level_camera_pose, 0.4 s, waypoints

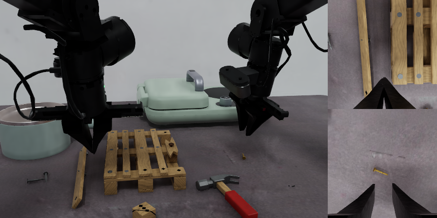R 176 243 629, -11 98 16, -37 -19 91, 21. L -121 226 495, -4 94 34, 99 0 12, 0. Camera 315, 0 30 95, 100 0 0
R544561407489598516463481591021 L470557374496594534599500512000

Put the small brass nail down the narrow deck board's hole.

R544562408495599514424488564019
